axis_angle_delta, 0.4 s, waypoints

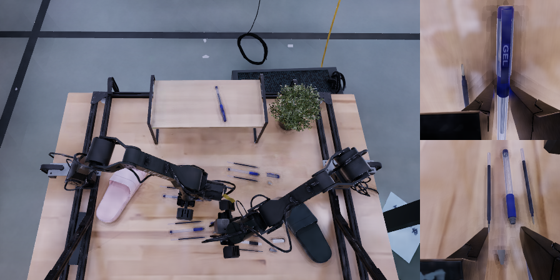R -181 2 44, -5 70 -71, 100 7 1, 25. L -63 97 13, 1 12 -99, -99 11 0, 11. Camera -300 20 1051, 41 -1 -91, 0 -100 1

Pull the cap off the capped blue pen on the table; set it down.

right position: 2.4 -0.5 0.2; rotation: 0.02 0.00 -1.00 2.7; gripper: 2.6
left position: 0.2 0.6 0.6; rotation: -1.00 0.08 0.03 3.4; gripper: 2.4
